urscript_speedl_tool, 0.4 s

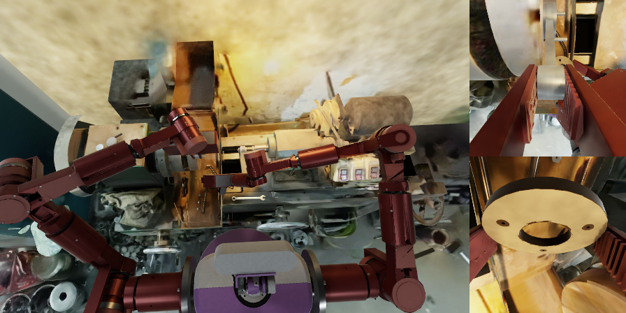R -102 1005 312, -57 78 26, -82 -52 -22, 72. L -141 831 348, 0 100 9, 100 0 5, 16. Camera 1105, -1 92 38, 100 1 0

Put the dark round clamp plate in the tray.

speedl(in_tool([0.008, 0.013, 0.078, 0.11, 0.02, -1.21]), a=5) # right
rq_move(166) # right
speedl(in_tool([0.000, 0.000, 0.000, 0.00, 0.00, 0.00]), a=5) # left
rq_move(255) # left
